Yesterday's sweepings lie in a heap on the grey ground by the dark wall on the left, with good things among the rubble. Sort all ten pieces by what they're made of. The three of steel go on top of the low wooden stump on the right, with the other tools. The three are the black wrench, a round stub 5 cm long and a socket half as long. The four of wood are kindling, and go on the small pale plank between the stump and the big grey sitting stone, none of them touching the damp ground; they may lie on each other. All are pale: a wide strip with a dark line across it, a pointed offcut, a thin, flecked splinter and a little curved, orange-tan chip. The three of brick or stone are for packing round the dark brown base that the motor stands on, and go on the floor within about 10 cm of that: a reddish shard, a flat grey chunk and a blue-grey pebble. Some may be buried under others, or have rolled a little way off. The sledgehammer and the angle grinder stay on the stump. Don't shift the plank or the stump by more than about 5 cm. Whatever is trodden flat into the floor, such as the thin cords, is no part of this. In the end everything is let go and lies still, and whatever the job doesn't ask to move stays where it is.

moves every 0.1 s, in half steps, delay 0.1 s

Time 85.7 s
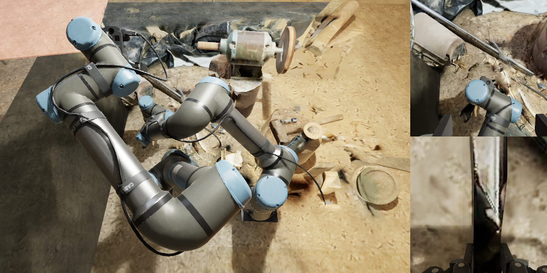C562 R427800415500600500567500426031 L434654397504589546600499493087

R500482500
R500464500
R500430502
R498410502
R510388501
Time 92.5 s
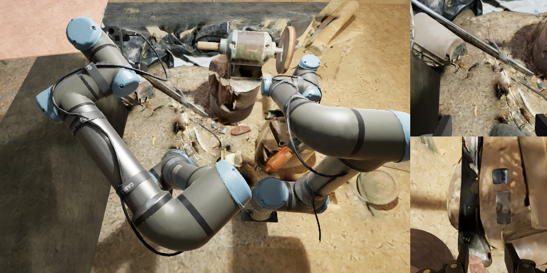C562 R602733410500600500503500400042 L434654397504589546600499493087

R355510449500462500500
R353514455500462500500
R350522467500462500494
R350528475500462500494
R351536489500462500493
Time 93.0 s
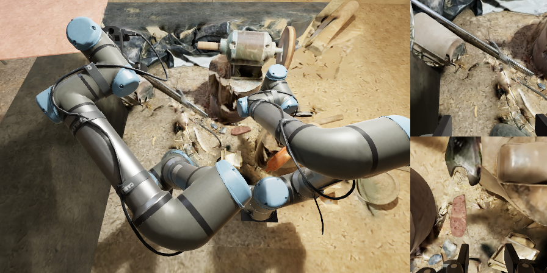C562 R568735400500600500532500405039 L434654397504589546600499493087

R352540497500464500500
R352544505500464500500
R352544507500462500500
R352544509500462500500
R352544509500462500500
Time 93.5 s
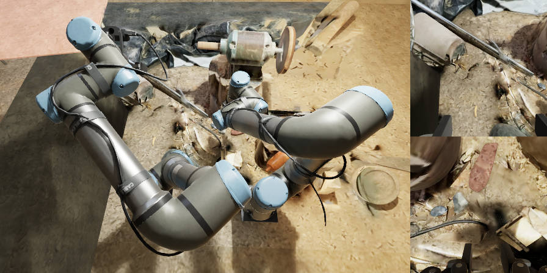C562 R533744400500600500559500419034 L434654397504589546600499493087

R350544509500462500495
R350544511500462500495
R350544509500462500494
R352544509500464500500
R352546505500462500500
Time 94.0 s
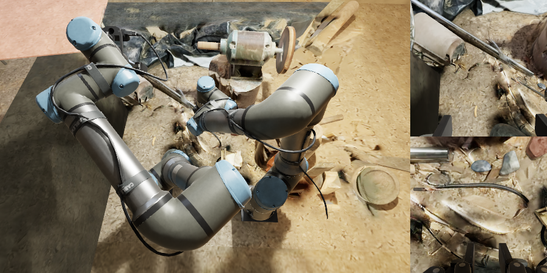C562 R499754402500600500580501440029 L434654397504589546600499493087

R354548505498462498500
R354552501498462498500
R356552499500462500500
R355556495500462500500
R355556495500462500500
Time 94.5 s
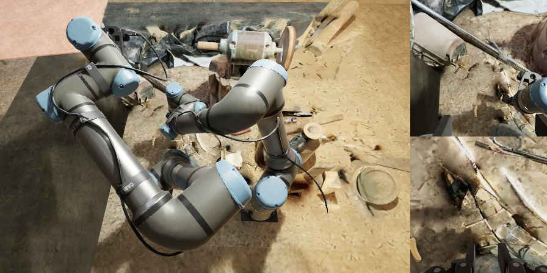C562 R464765403500600500594500467028 L434654397504589546600499493087

R363558491500472498500
R371556488500480500500
R389550489500490500500
R401546490
R423538491
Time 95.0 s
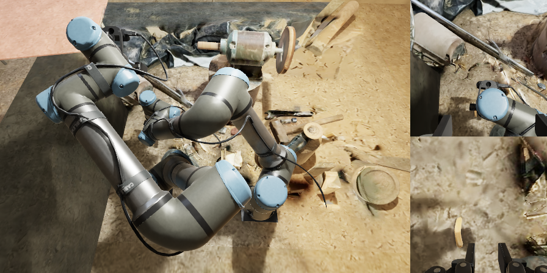C562 R434777402500600500599500485028 L434654397504589546600499493087

R435534490
R466520494
R486510497
hold
hold
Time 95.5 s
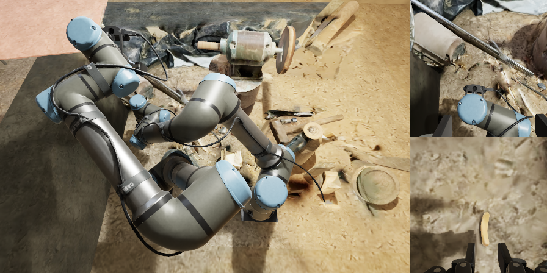C562 R424782400500600500599500485028 L434654397504589546600499493087

hold
R502534500
R502564500
R502576500
R502568500
R500548502
R500538502
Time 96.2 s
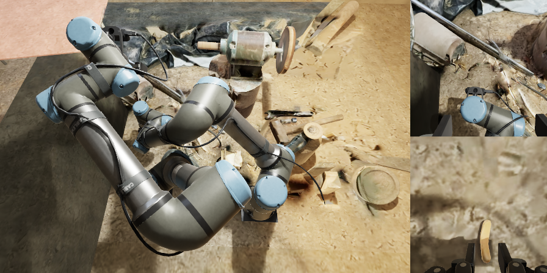C562 R424794400500600500599500485028 L434654397504589546600499493087

R500522502
R500518500
R500512500
R500514500
R500508500500502500472
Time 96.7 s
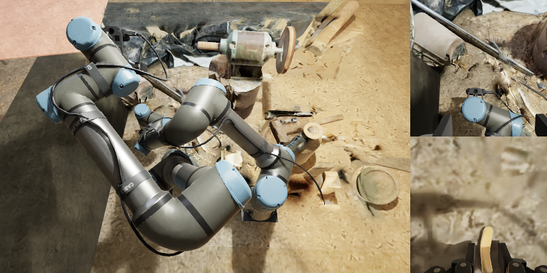C562 R424799400500600500599500485028 L434654397504589546600499493087

R500504500500502500472
R500500500500502500473
R500500500500500500489
R500500500500500500489
R500500500500500500489
R500482500
R500464500
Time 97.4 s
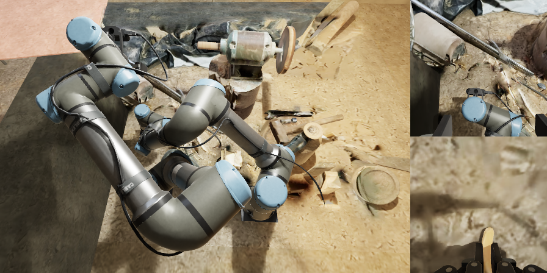C562 R424800400500600500599500484011 L434654397504589546600499493087

R500430500
R500412500
R512390501
R522384503
R553400509
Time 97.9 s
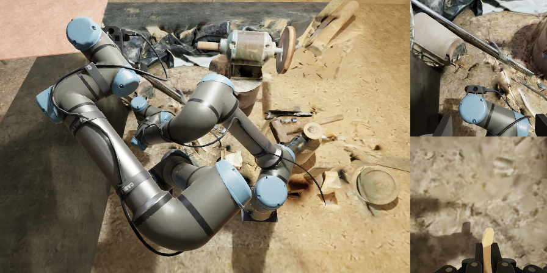C562 R425782400500600500599500484011 L434654397504589546600499493087

R571424512
R581454513
R575466511
R545484507
R518492503
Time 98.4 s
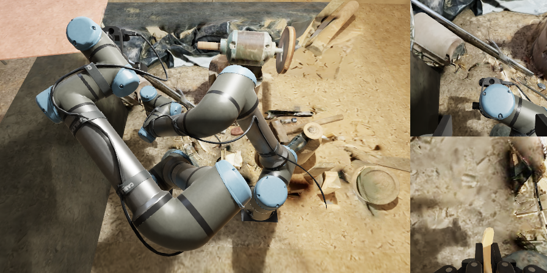C562 R440769403500600500599500484011 L434654397504589546600499493087

hold
hold
R536498500
R572496501
R618492501
R636490499
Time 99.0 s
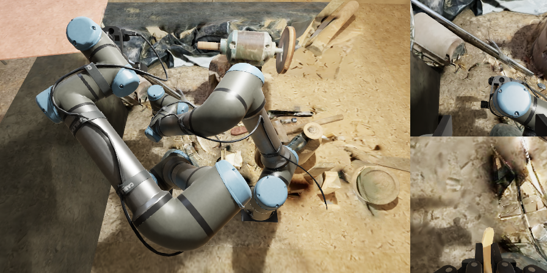C562 R450768403500600500599500484011 L434654397504589546600499493087

R654492488500498500490
R657494482
R656498466
R654500458
R649506443500498500490
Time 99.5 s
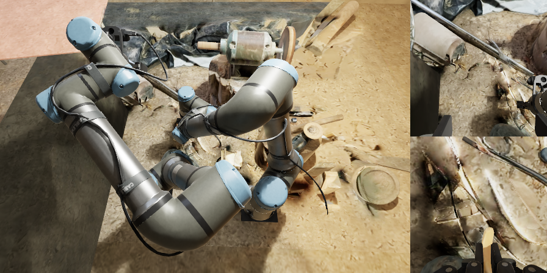C562 R485767398500600500599500485011 L434654397504589546600499493087

R644508435
R639512423
R637514419
R633518415500498500490
R631520418
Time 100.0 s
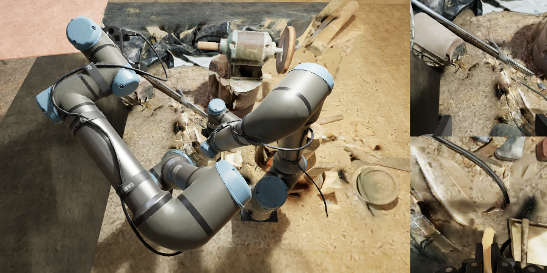C562 R518770382500600500599500486011 L434654397504589546600499493087

R610542431
R589566444
R552584467
R529584480
R510570493
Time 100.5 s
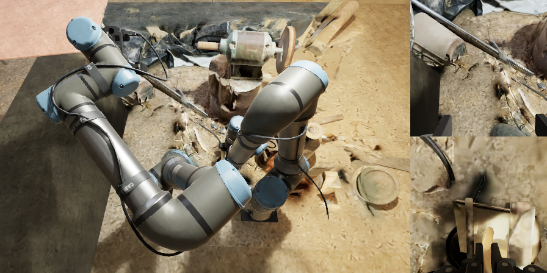C562 R538783369500600500599500486011 L434654397504589546600499493087

R506558496
R502538500
R502526500
R500510500
R502504500
